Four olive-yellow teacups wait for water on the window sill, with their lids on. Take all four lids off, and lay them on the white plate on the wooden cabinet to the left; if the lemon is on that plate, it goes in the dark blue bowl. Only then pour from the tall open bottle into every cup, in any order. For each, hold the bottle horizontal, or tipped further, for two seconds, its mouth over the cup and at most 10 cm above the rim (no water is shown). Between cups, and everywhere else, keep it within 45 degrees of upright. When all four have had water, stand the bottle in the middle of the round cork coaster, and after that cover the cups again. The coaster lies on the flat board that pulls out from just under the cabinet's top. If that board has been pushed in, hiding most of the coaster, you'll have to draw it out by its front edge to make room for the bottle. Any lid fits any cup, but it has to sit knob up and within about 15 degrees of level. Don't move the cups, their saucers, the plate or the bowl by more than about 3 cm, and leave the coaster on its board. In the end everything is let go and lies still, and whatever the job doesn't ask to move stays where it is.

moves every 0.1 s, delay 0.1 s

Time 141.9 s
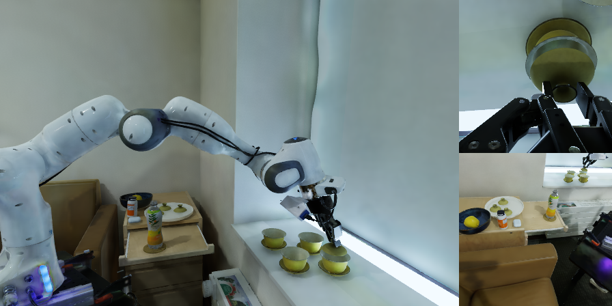C508 R586606451538592506485500599028e449514432

R501498501
R500498500
R499499499
R498499498
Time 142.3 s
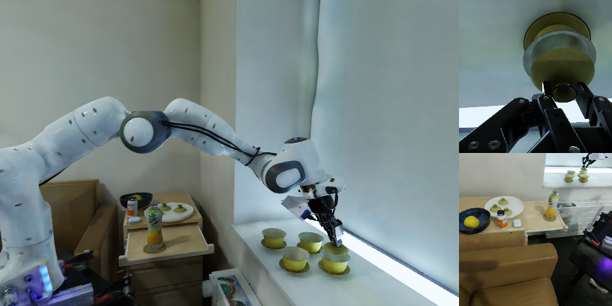C508 R587605452539592506485500599028e449515432

R498500498
R498500498
R498500499
R498500500
R498500500
R498500500
R497503499
R496507499
R496512498
R497515498
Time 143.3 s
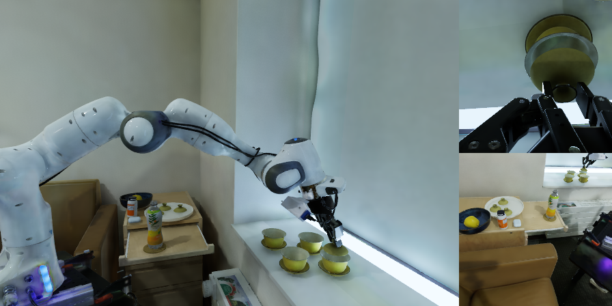C508 R587606451538592506485500599028e449515432

R499515499
R500514499
R502510500
R502506500
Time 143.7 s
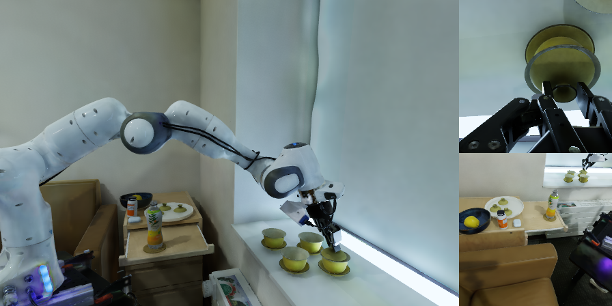C508 R586610451537593506485500599028e449516432

R503503500
R503502500
R503502500
R503502500
R502502500
